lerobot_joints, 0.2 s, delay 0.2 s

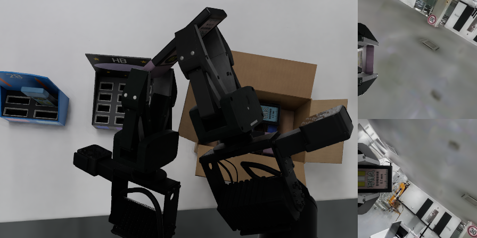R joints -19 -20 43 -117 -64 -15 -24, 519 1 421, 90 35 25, 41 -51 -75, 45. L joints -8 20 -45 -116 128 -32 -31, 489 60 366, 86 -10 50, -37 54 75, 45. Camera 326 28 803, 24 -1 -97, 0 -100 0
{"right_j1.pos": -19.0, "right_j2.pos": -19.6, "right_j3.pos": 42.9, "right_j4.pos": -116.6, "right_j5.pos": -64.2, "right_j6.pos": -15.5, "right_j7.pos": -24.4, "right_grip.pos": 42, "left_j1.pos": -8.2, "left_j2.pos": 19.8, "left_j3.pos": -45.0, "left_j4.pos": -116.3, "left_j5.pos": 128.1, "left_j6.pos": -31.5, "left_j7.pos": -31.0, "left_grip.pos": 42}

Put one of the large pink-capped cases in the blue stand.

{"right_j1.pos": -19.2, "right_j2.pos": -19.9, "right_j3.pos": 43.1, "right_j4.pos": -116.8, "right_j5.pos": -64.2, "right_j6.pos": -15.6, "right_j7.pos": -24.7, "right_grip.pos": 56, "left_j1.pos": -8.2, "left_j2.pos": 20.0, "left_j3.pos": -44.9, "left_j4.pos": -116.4, "left_j5.pos": 128.2, "left_j6.pos": -31.5, "left_j7.pos": -31.0, "left_grip.pos": 30}
